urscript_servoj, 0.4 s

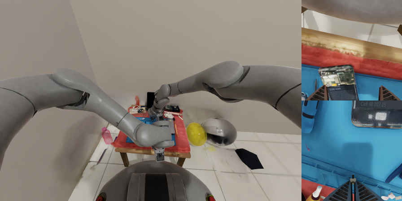R joints 43 -3 -136 -58 -35 25 20, 658 8 32, 40 15 -90, -34 94 1, 3. L joints -38 18 126 -126 42 40 -78, 423 2 69, 49 6 -87, -13 99 0, 74. Base. Camera 40 23 668, 81 0 -59, 0 -100 0
servoj([0.7487, -0.0585, -2.3820, -1.0149, -0.6111, 0.4330, 0.3574]) # right
rq_move(248) # right
servoj([-0.6630, 0.3117, 2.1979, -2.2024, 0.7341, 0.6991, -1.3528]) # left
rq_move(98) # left
set_base([0.000, 0.000, 0.0000])

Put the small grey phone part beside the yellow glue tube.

servoj([0.7300, -0.0436, -2.3820, -0.9816, -0.6153, 0.4418, 0.3487]) # right
rq_move(220) # right
servoj([-0.6603, 0.1476, 2.1601, -2.0520, 0.5695, 0.8232, -1.3633]) # left
rq_move(99) # left
